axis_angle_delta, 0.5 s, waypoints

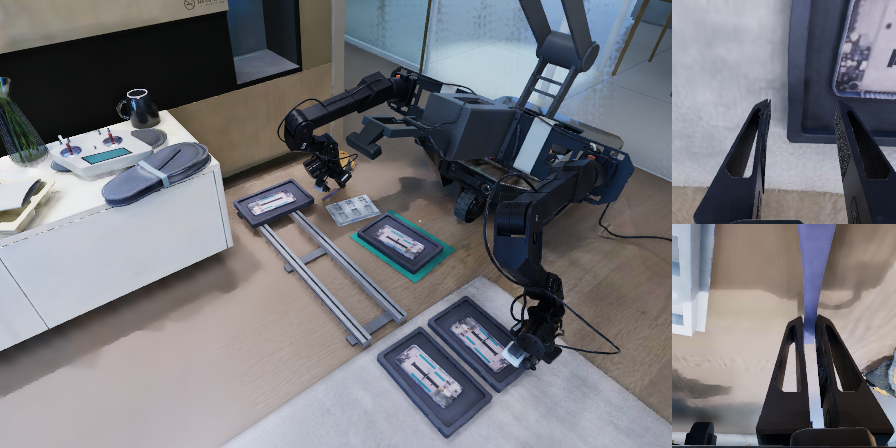R 79 -415 35, -35 -2 -94, 8 -100 -1, 7. L 241 467 88, 0 0 -100, -8 -100 0, 33. Camera 964 611 1024, -48 -58 -66, -77 64 0

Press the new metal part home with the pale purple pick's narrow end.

right position: 4.1 18.1 3.7; rotation: 0.10 -0.99 0.12 13.4; gripper: 0.0
left position: 0.0 0.0 0.0; rotation: 0.17 -0.94 -0.29 0.1; gripper: 3.4
